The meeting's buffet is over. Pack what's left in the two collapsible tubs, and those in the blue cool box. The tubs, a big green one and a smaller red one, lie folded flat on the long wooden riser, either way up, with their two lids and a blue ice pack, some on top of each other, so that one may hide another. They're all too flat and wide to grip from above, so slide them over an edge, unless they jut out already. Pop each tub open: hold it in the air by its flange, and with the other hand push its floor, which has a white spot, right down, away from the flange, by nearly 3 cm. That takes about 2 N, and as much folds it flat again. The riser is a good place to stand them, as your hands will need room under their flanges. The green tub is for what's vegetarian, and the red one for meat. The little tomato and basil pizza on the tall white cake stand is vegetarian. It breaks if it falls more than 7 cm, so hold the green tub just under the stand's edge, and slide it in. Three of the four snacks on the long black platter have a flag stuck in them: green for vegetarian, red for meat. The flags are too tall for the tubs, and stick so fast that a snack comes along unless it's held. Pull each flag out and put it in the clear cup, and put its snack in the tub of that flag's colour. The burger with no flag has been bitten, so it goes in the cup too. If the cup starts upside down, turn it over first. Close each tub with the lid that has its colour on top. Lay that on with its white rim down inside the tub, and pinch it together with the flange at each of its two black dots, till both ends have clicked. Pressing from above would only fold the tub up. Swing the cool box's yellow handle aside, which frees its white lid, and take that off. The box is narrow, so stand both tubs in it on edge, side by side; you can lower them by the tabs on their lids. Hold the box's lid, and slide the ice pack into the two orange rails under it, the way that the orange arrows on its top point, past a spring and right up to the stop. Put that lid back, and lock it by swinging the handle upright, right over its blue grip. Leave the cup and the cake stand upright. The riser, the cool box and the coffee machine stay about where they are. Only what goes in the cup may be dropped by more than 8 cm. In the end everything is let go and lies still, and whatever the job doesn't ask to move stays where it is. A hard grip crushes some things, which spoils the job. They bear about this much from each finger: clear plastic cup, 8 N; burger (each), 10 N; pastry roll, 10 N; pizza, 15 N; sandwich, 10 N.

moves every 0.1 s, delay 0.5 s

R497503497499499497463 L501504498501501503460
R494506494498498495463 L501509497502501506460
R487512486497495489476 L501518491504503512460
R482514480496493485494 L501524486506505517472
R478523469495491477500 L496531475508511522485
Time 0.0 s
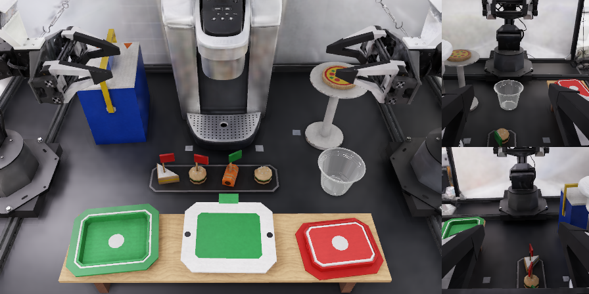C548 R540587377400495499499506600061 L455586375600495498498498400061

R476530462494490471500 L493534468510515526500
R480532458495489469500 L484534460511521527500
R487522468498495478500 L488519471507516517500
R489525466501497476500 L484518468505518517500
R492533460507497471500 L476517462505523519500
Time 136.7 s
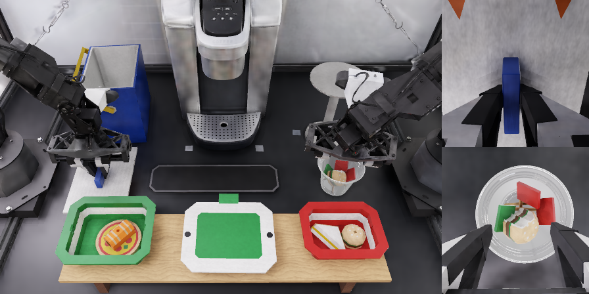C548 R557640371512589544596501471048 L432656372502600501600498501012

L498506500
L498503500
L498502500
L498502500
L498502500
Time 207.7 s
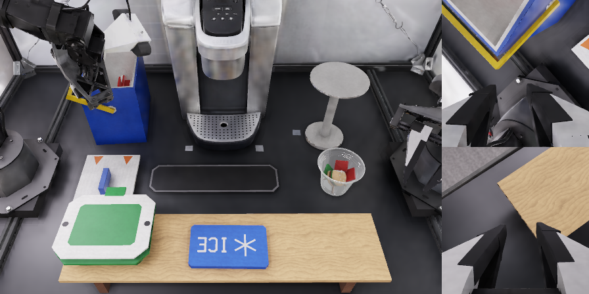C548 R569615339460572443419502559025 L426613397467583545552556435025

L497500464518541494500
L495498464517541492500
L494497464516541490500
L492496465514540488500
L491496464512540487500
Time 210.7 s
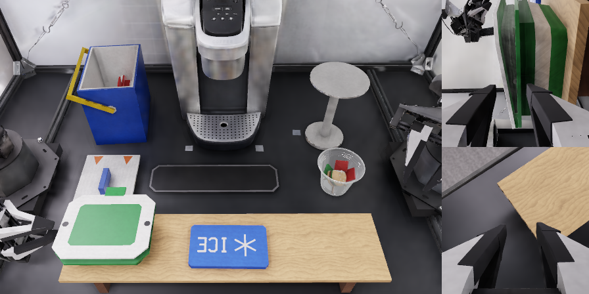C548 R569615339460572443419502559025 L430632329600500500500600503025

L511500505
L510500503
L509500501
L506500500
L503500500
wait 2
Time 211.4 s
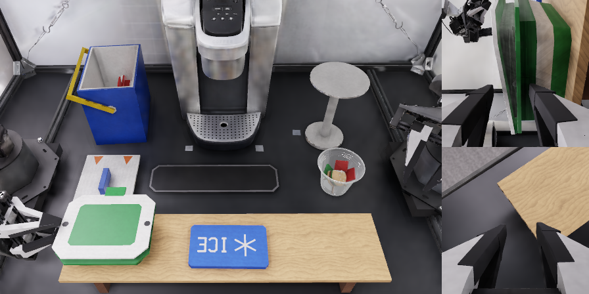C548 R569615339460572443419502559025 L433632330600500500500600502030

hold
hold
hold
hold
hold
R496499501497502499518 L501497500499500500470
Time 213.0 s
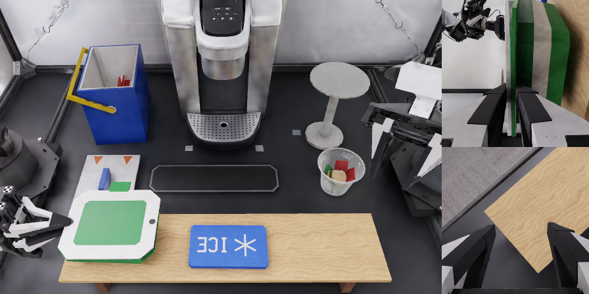C548 R557616340457562434429523567043 L436630330600501500499600500007

R425490515458528489500 L515471500500490500494
R431490514461526490500 L534472500499479499494
R438490510463523491500 L549475499499472499494
R450489507470519494500 L552478500499470499494
R459489505476515496500 L549481499499473499494
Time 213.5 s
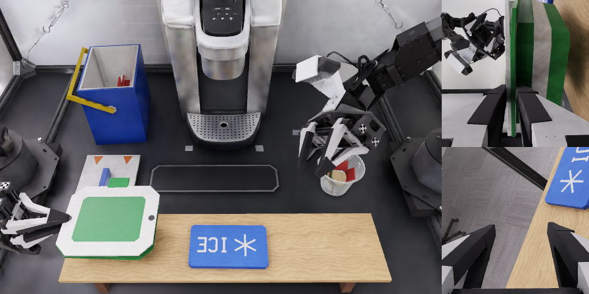C548 R529618344439530427469576557043 L436627331600501501499600501007

R471488504483510499500 L536485496499481498494
R481487502488506500500 L525489495500487498494
R491487499494503502500 L513493494500494499494
R496487498498501503500 L507495493
R499487496500499504500 L503496493
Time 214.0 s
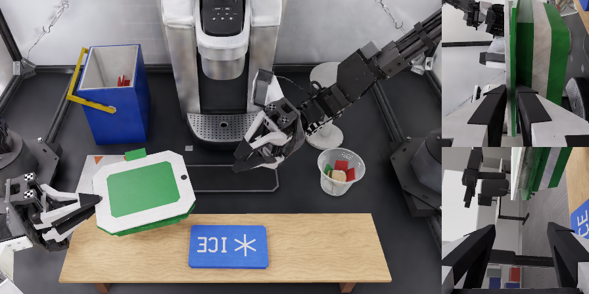C548 R502618349417508444501599513043 L452617333594502534497600503007

R500487497500499504500 L503497493
R500487497500499504500 L502497494
R501488496500499504500 L502497494
R501488496500499504500 L502497495
R501489498500499503500 L501498496
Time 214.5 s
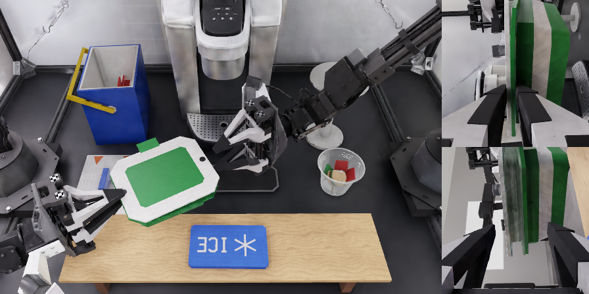C548 R495618350413505451506600499043 L460614333587501549497600503007

R500491499 L501498497
R500495500
R500497501
hold
hold
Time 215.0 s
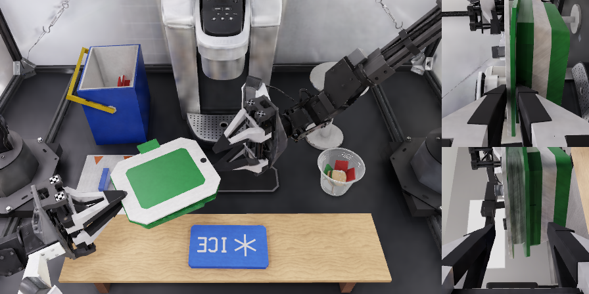C548 R495616349413503451504600499043 L460614332587501549497600502007

hold
hold
R496500496501501500500
R492500494502503500500
R490501491
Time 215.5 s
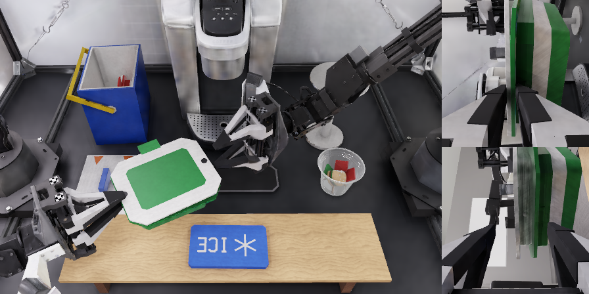C548 R495615349413502450502600499043 L460613332588501548498600502007

R490502490
R490504494
R491507495
R494507497
R495505499 L502500503
R496505500 L503500504
R497504499 L503500504
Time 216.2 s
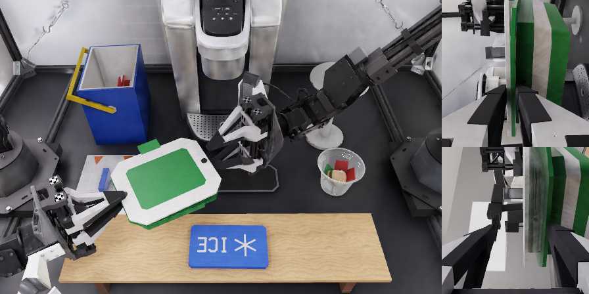C548 R492613347412501452501600500043 L460613332588501548498600502007

R497504499 L503500504
R496504500 L503500504
R496504500 L503500504
R497504499 L503500504
R497504500 L503500504
R497504499 L503500504
R497504499 L503500504
R497504500 L503500504
R497503500 L503500504
R497504500501500500460 L503500504
R498504500501500500460 L503500504
R498502500500500500470 L503501504
R498501500500501500489 L503502505
R499503500 L502501504
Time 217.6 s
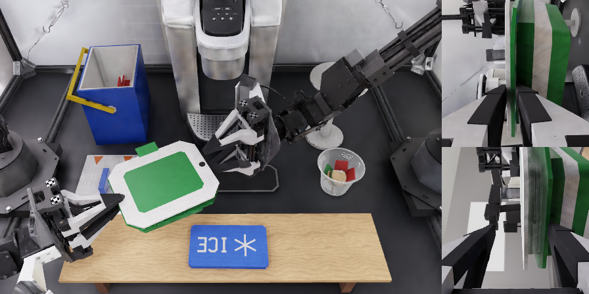C548 R491614346412502452502600500043 L460613331588501547498600502007

R499503499 L502501505
R499503500 L502501504
R499503499 L502500504
R499503499 L502501504
R499503499 L502500504
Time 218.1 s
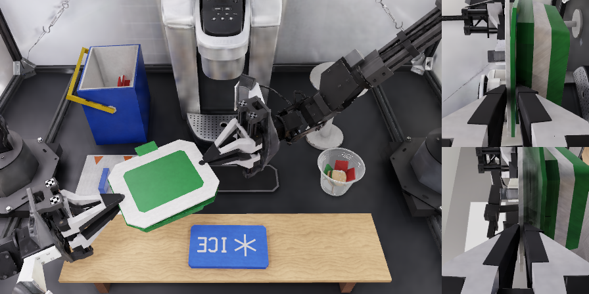C548 R491614346412502452502600500003 L460613331588500547498600503007

R499503499 L502500504
R499503499 L502500504
R499503500 L502501504
R499503499 L502500504
R499503499 L502501504
R499503499 L502500504
R499503500 L502500504
R499503499 L502501504
R499503499 L502500504
R499503498500499500540 L502500504
R498503498501500500540 L502500504
R499503498501500500531 L501500502
R501505498500499499511 L499499498
R501506499 L499499498
R501504499 L499499498
R507502503
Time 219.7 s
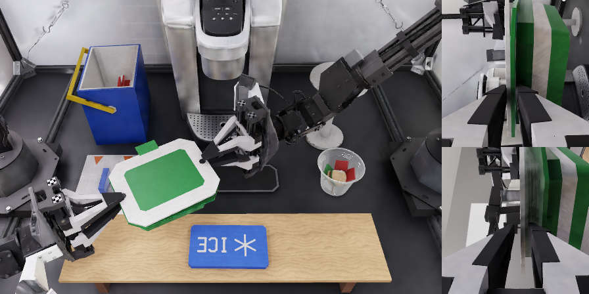C548 R490613346412501453502600500022 L460613332588501548498600502007

R513501507
R519501510
R520498513
R514496511
R508494507
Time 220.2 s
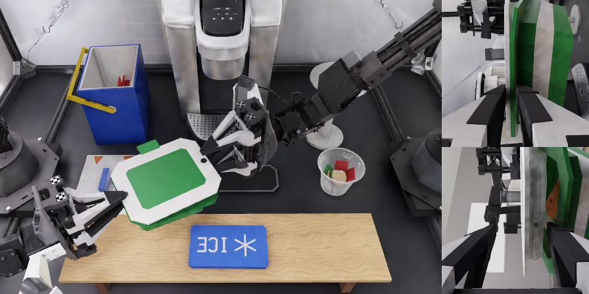C548 R490614346412501452501600500042 L461614332587501549497600502007

R504495504
R503495505
R503496504
R503495505
R502497504
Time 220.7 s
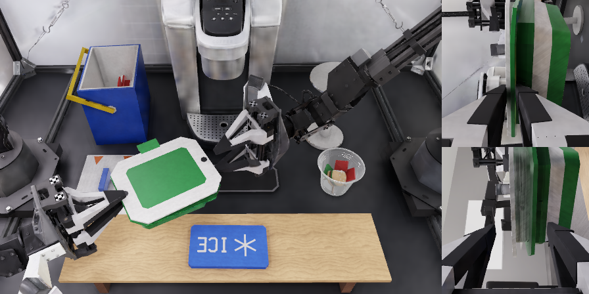C548 R496616348413503451503600501042 L461613332587500549498600503007

R501498502
hold
hold
hold
hold
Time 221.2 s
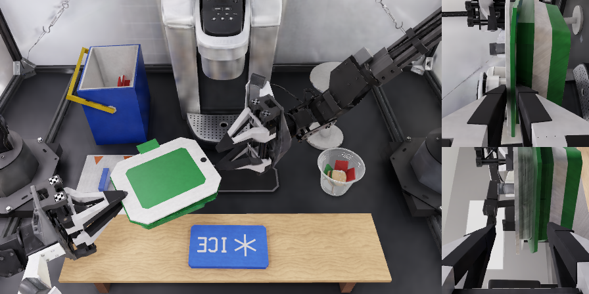C548 R496615348412502452502600500042 L460613332587500549498600502007

R494500498
R488500496499498501500
R484500493
R483502492
R486501492
R488502492
R491502493
R493501495
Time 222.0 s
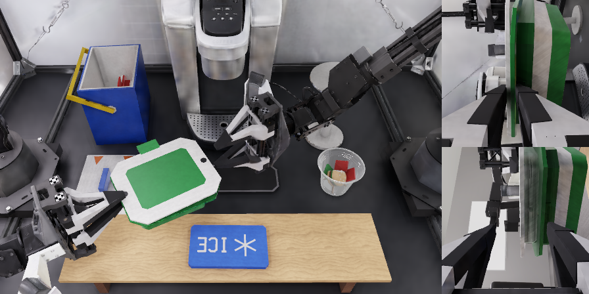C548 R495614348412501452502600500042 L460613332587501549498600502007

R495501497 L502499502
R495501497 L502499502
R495501497 L502499502
R495500497 L502499502
R495500498 L502499502
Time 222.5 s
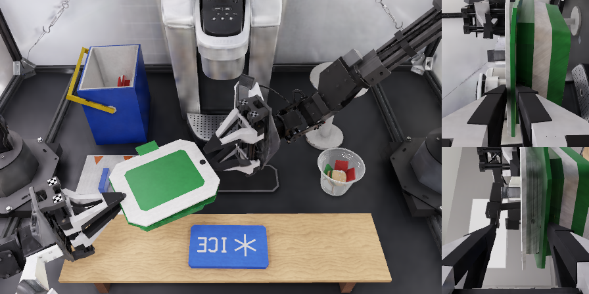C548 R491614347413501451501600500042 L460614331588501548498600502007

R496500498 L502499502
R496500498 L502499502
R496499498 L502499502
R496499498 L502499502
R496499498 L502499502
R496500498 L502499502
R496499498 L502499502
R496499498 L502499502
R496499498499499501460 L502499502
R497499498499499501460 L502499502
R497497499499500501471 L502500503
R497495499499500502481 L502501504
R497494499499500502481 L502501504
R497495499500500502483 L502501504
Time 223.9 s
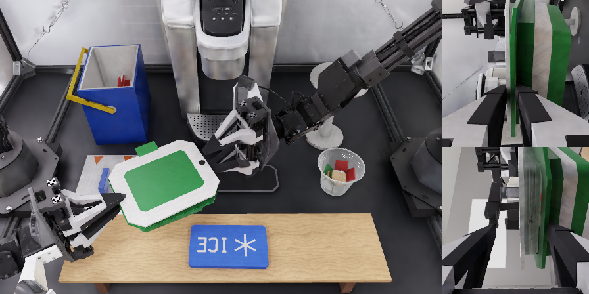C548 R491615346413501451502600500036 L460613331588501548498600502007

L501500503
R499499498 L501500503
R498499499 L501500503
L502499503
R499499498 L502500503
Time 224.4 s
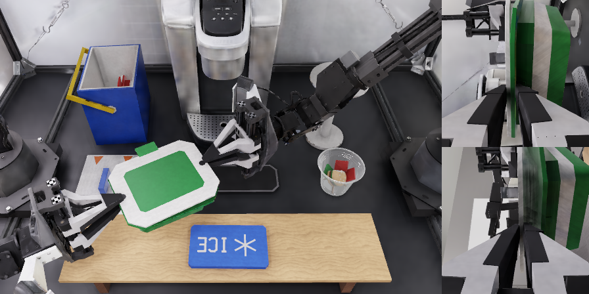C548 R491615346413500450501600499003 L460613331588501547498600502007

R499500498 L502500503
L502500503
L502500503
R499500498 L502500503
L501499503
L502500503
R499499498 L502500503
R499499498 L501500503
L501499503
L501499504
L502500503
R498500498500500500540 L501499503
R498500499500500500540 L501499503
R499502498500500500531 L501500502
R500504498501499499511 L499499498
R501504498 L499499498
R501503499 L499499498
R507503503 L499499498
R513502507 L499499498
R518503510
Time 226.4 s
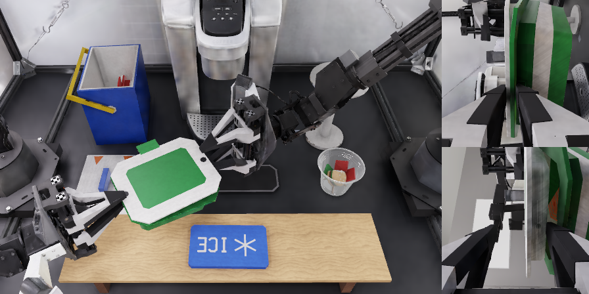C548 R490613346413499451500600498042 L461614332587501549497600502007

R520499513
R514496511
R508495508
R504495506
R504496504
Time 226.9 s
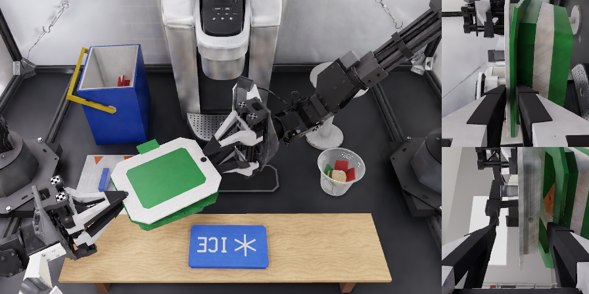C548 R492615346414501449501600499042 L461614332587501549498600502007

R503496505
R503495505
R502496504
R501499502
hold
